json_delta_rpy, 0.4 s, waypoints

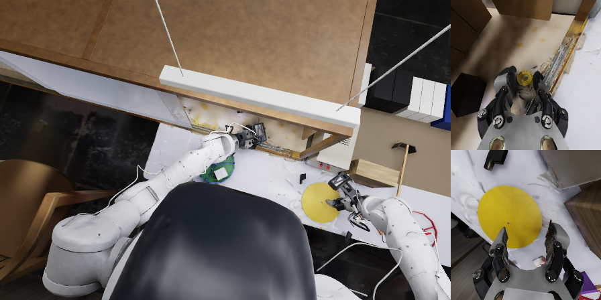R 287 -428 21, 15 32 -93, 74 -66 -11, 80. L 459 -84 24, 54 -69 -48, -84 -49 -24, 31. Camera 183 0 1027, 17 4 -98, 25 -97 0

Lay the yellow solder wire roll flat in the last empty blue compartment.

{"right": {"position": {"x": 0.0, "y": -0.2, "z": -0.1}}, "left": {"position": {"x": -3.4, "y": 9.5, "z": 24.6}, "rotation": {"roll": 0.4, "pitch": 0.0, "yaw": -1.1}, "grip": 0.00}}
